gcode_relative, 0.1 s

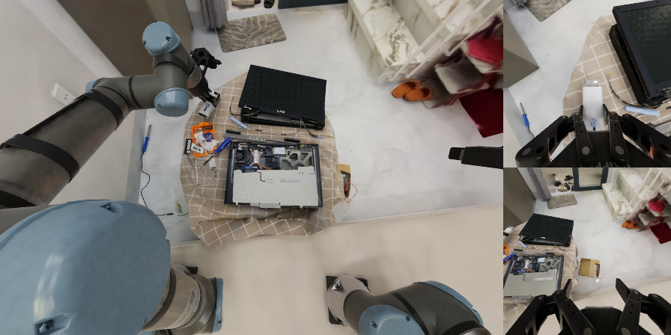R 374 -370 325, 48 -1 -88, 0 -100 1, 88. L 689 229 54, 23 -10 -97, -39 -92 0, 42. Camera 228 23 628, 32 4 -95, 5 -100 -3

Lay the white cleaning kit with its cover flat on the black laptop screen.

T2 G91 G1 X0.0 Y-0.3 Z1.8 A0.0 B0.0 C0.0 S2.4
